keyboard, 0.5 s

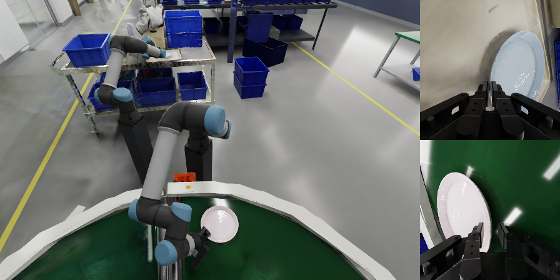R -14 951 362, 45 76 47, -53 65 -54, 24. L -521 843 2166, 21 76 61, 29 -64 71, 6. Camera 976, 0 69 72, 100 -1 0

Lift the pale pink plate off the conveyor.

R> x24 L> a1 f1 x6
